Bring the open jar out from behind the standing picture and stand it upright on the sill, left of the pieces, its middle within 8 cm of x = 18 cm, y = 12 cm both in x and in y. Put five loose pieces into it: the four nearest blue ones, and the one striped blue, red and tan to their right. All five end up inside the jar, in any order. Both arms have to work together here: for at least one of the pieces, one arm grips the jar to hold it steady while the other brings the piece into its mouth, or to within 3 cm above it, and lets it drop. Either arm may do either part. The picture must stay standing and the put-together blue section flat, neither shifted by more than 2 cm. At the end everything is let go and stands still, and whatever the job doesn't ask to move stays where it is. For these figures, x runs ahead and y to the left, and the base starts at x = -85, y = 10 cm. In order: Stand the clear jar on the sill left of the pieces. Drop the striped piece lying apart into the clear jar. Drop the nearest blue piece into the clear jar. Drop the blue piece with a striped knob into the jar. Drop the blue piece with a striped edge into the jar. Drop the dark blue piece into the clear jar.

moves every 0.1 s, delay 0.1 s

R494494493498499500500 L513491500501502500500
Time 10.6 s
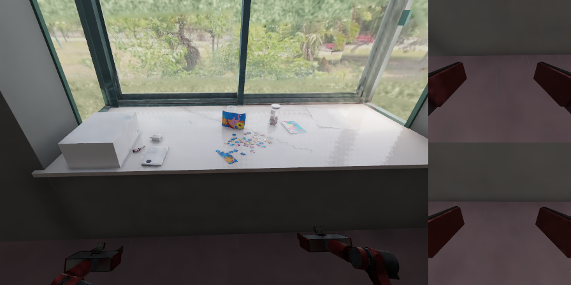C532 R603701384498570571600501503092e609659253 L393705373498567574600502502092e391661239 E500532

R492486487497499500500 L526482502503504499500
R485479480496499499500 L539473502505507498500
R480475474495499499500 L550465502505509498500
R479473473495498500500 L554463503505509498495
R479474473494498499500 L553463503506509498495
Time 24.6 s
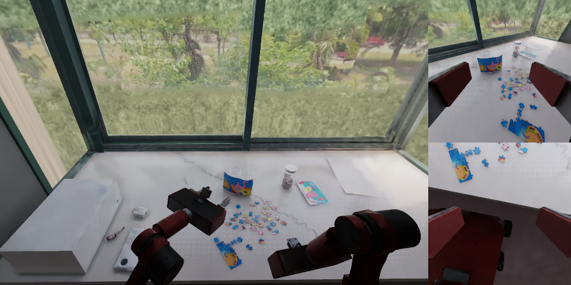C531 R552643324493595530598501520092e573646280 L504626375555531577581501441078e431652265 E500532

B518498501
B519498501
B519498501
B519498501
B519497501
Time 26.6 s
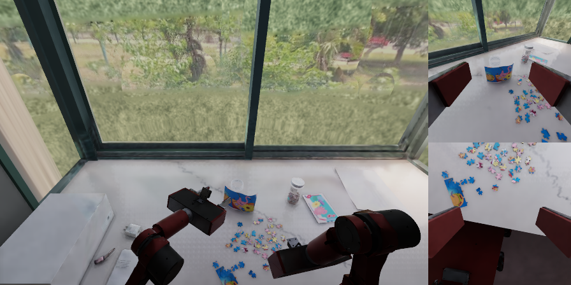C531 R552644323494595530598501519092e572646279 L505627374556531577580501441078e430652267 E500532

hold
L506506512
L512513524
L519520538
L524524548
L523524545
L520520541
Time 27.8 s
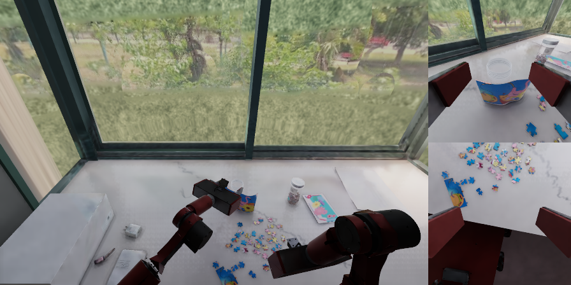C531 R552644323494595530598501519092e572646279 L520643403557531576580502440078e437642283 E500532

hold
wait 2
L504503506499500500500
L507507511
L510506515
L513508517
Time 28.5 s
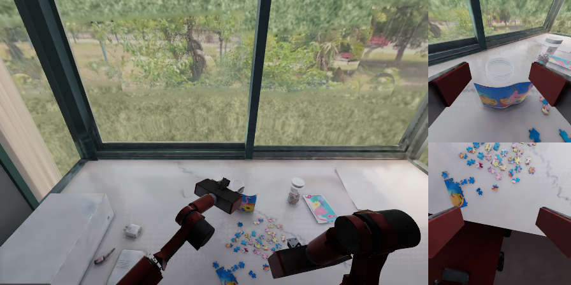C531 R552644323494595530598501519092e572646279 L523646407557532576580501440078e439639286 E500532

L511505515
L509503513
L507501510
L505500506
L502499503500499500461
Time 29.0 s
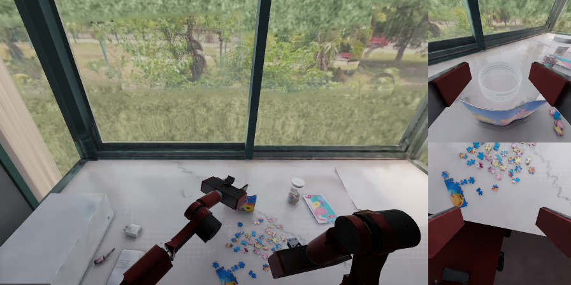C531 R552644323494595530598501519092e572646279 L527649413557532576580501440078e443634291 E500532

L500499501500499500461
L501500500500500500486
L500500500500500501490
L500499500500500501490
L500500500500500500490
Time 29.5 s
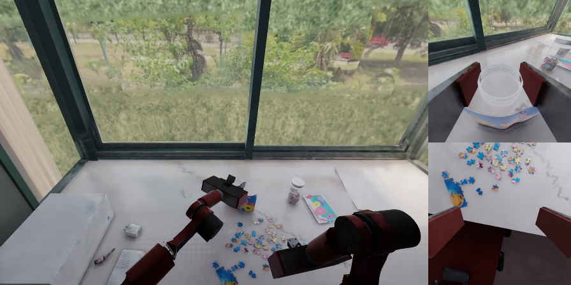C531 R552644323494595530598501519092e572646279 L528648414556532576581500441049e445633291 E500532

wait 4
R499502504499502500494 L501490501
R497506507497504500494 L501481503
R495510510494506500488 L501459503
R494512513493507500489 L501440501
R494513514493507499487 L499434499
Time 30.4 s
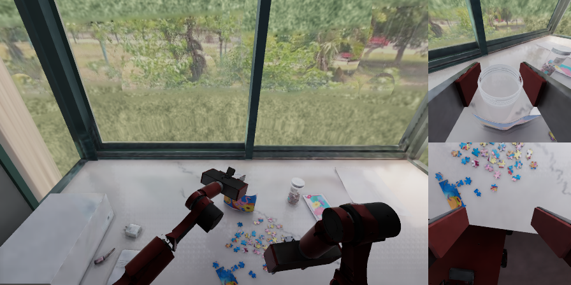C531 R551648326496597524599501512078e571646279 L527636415555533577581501441049e444631294 E500532

R494513514493507499489 L498434498
R494513514493507500487e485493502 L482457479500505500490
R494513514493507500489e484492502 L466479460500510500490
R493513514492507500486 L459497453500511499490
R493513514492507500488 L455504452500511500490
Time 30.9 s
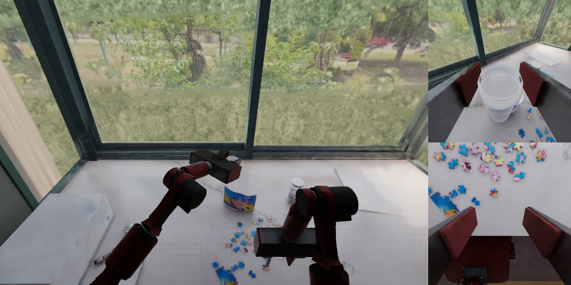C531 R547656335499600509600501496050e564642281 L516611401565531570573501432049e431634297 E500532

R495513512493507500486 L456508451499512501490
R496514510493507500489 L456508451500511500490
R496513507496504500500 L458514453500511500490
R497512505 L459524454499511500490
R499513503 L463538460499509500490
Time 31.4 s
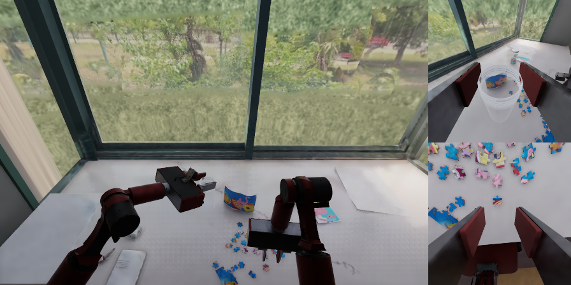C531 R545663341500600501599500487037e561640283 L493618374579531553556501417049e400646287 E500532

R499513502 L468549466500508501490
R499513501 L474549471500507500490
R500514500 L477548475499506500490
R500513500 L486537486499503500490
R500511499 L495527496
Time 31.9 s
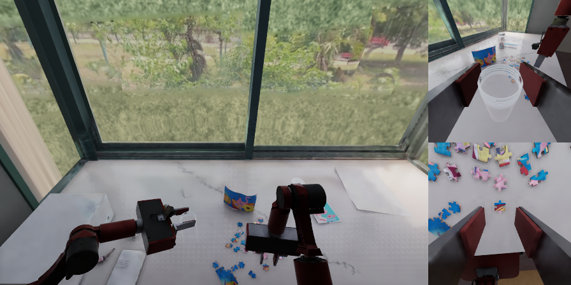C531 R544669341500600501599500487037e561641280 L481640361584531544546501411049e377651272 E500532

R500508499 L499518499
R500505500 L500511500
R500502500 L500505500
hold
hold
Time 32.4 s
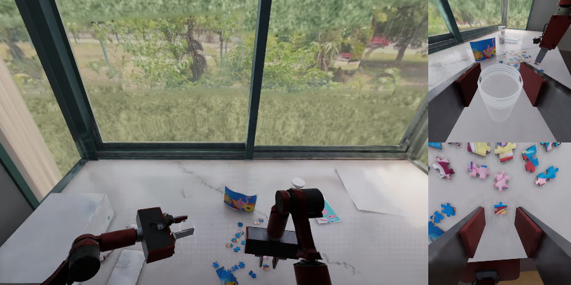C531 R544673341500600501599500487037e562642278 L480647360584531544546501411049e374651269 E500532

hold
L499501500
L500502500
L500502500
hold
L500501500
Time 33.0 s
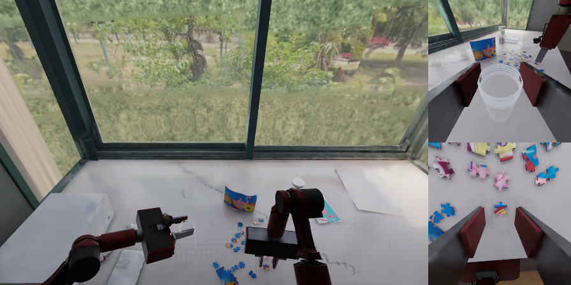C531 R544673341500600501599500487037e562642278 L480647360584531544546501411049e374651268 E500532

L500502500
L500502500
hold
L500501500
L500502500
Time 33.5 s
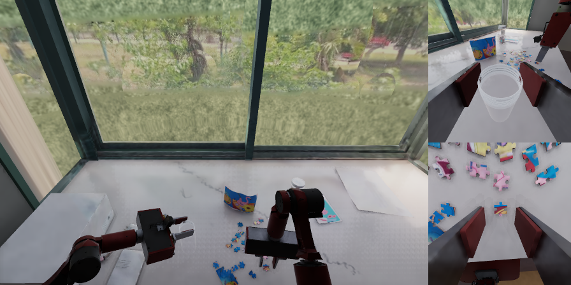C531 R544673341500600501599500487037e562642278 L480648360584531544546501411049e374652268 E500532

L500503500
L500500500
L500500500
L500500500
L500498500
L501498500
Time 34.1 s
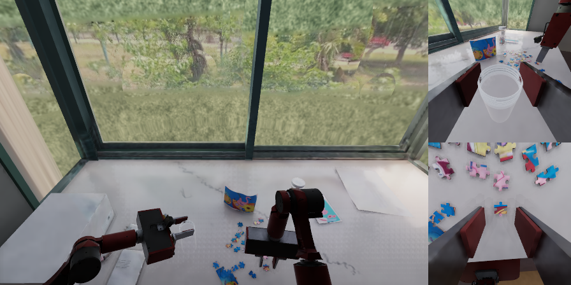C531 R544673341500600501599500487037e562642278 L480648360584530544546501411049e374652268 E500532

hold
hold
hold
R500501501
R501502501
R501502501
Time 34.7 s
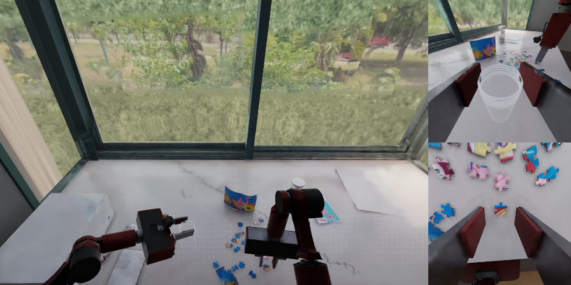C531 R545673341500600501599500487037e562642278 L480648360584530544546501411049e374651268 E500532

R501502501
R500502501
hold
R500502500
R500503500
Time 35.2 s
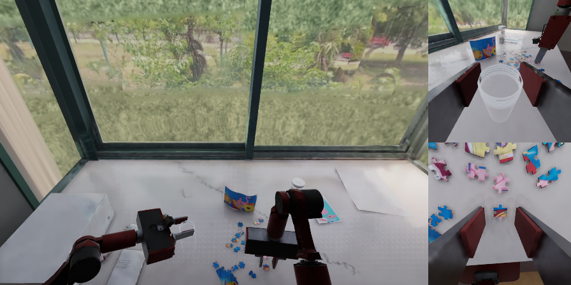C531 R545674342500600501599500487037e562643278 L480648360584530544546501411049e374651268 E500532

R500503500
R500502500499500500500
hold
R500501500
R500502500
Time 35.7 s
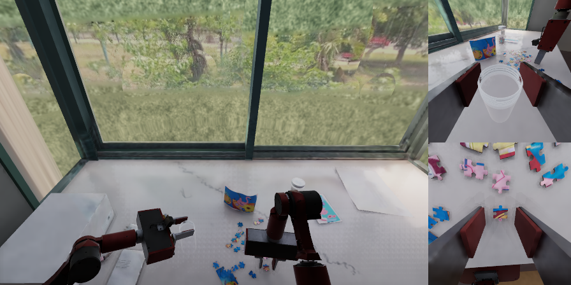C531 R545676341500600500599500487037e562643278 L480648360584530544546501411049e374651268 E500532

hold
R500501500
R500502500
R500502500
R500502500
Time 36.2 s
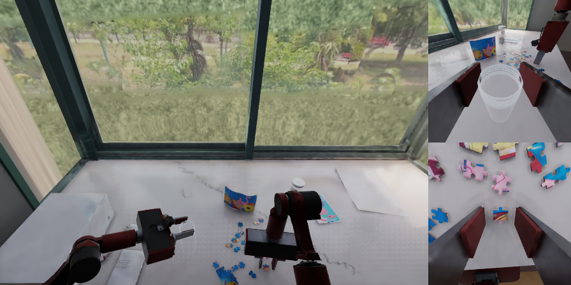C531 R545677342500600500599500487037e562643277 L480648360584530544546501411049e374651268 E500532

R500502500
R500502499
R501502500
R500501500
R500501500
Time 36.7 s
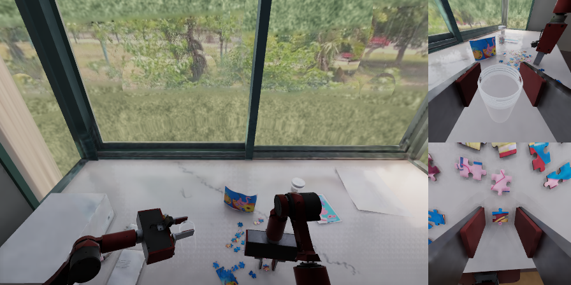C531 R545678342500600500599500487037e563643277 L480648360584530544546501411049e374651268 E500532

R500502500
R500502500
R500502500
R500502500
hold
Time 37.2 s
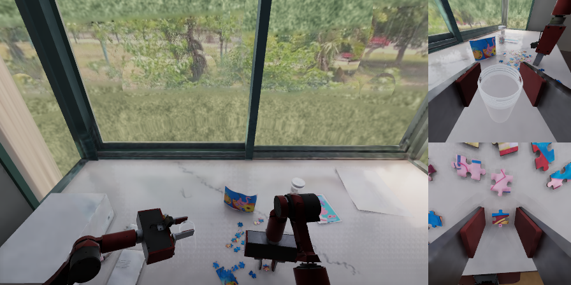C531 R545679342500600500599500487036e563644277 L480648360584530544546501411049e374651268 E500532

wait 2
R500499500
R500498499
R500499499
R500500500500500500478
R501501500500500500478
R500500500500500500494
hold
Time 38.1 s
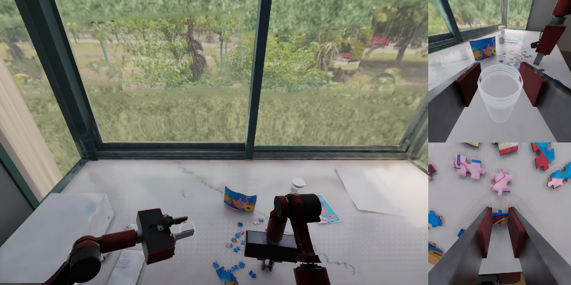C531 R545679342500600500599500487019e563643277 L480648360584530544546501411049e374651268 E500532

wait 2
R500500500500500500506
hold
R500490500
R499480500
R487466503501509503500
R475455507502519507500
R465452509503522509500
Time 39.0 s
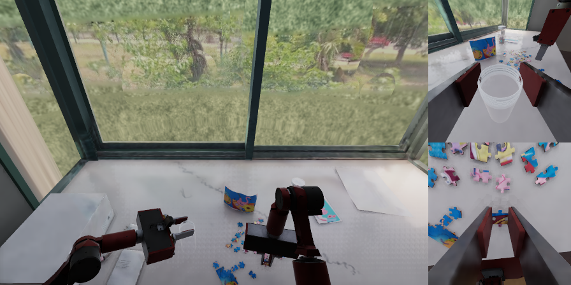C531 R540666343495600501596505472019e557638280 L480648360584530544546501411049e374651268 E500532

R461454510504524509500
R455460511503522508500
R449465512503519507500
R446473513503516506500
R443480513502515506500
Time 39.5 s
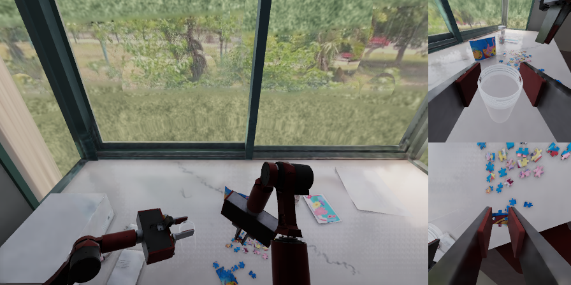C531 R516646349484598512575520437019e539624282 L480648360584530544546501411049e374651268 E500532

R442482514502514506500
R443482514502514505500
R445486513502514505500
R446490513503513505500
R461501509502507503500
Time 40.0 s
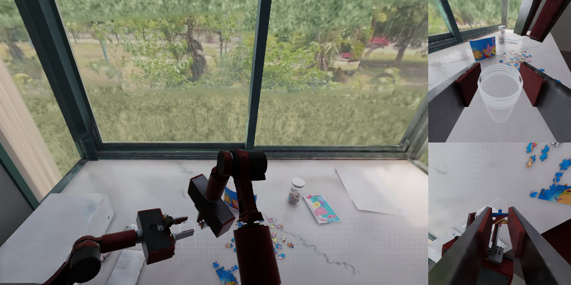C531 R486639358479595522551530419019e527612280 L480648360584530544546501411049e374651268 E500532

R476511505
R486511503
R491508502
R496504501e504501505
Re504501505
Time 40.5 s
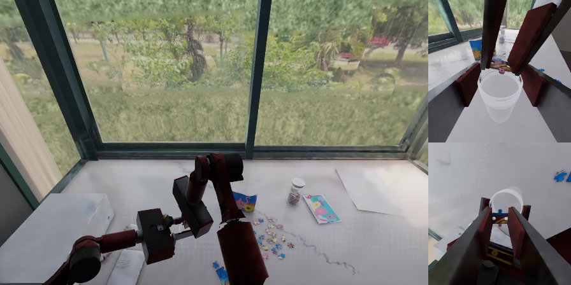C531 R477644359478595522550531419019e525609280 L480648360584530544546501411049e374651268 E500532

hold
hold
hold
R500500500500499500514
R500500500500500500508
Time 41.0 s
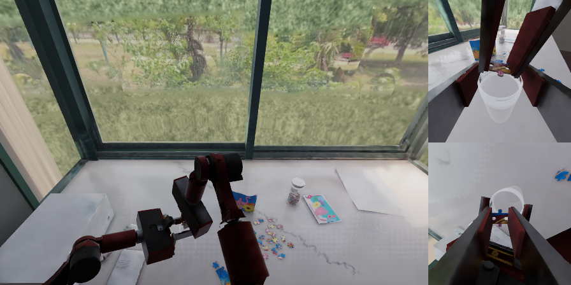C531 R477644359478595522550531419024e525609281 L480648360584531544546501411049e374651268 E500532

hold
hold
hold
hold
hold
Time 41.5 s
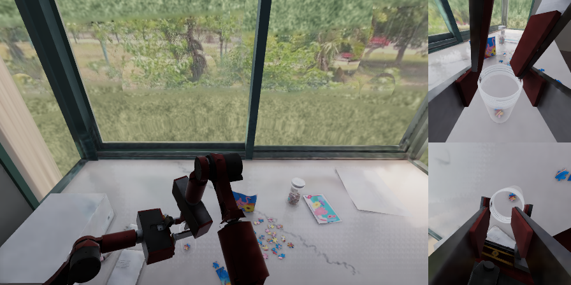C531 R477644359478595522550531419027e526610281 L480648360584530544546501411049e374651268 E500532

R505490498
R511482496
R523489490500489498500
R534497485500479496500
R540506484500476495500
R542512483501473494500
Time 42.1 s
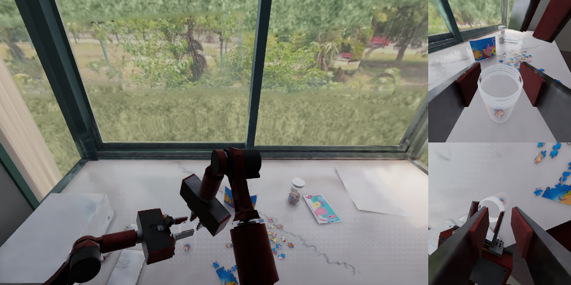C531 R491639353477596517572528436027e530614282 L480648360584531544546501411049e374651268 E500532

R543513482501472494500
R543513483500472494500
R542515484500473494500
R541515484501473494500
R535517486501472494500
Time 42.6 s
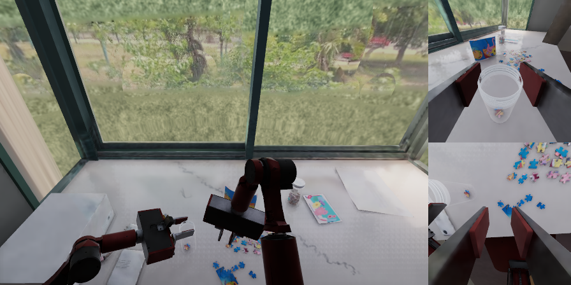C531 R513647343482598507597519485027e544627284 L480648360584531544546501411049e374651268 E500532

R531519488500472494500
R526520490500472494500
R522521492501472494500
R518523493501472494500
R517524494500472493500
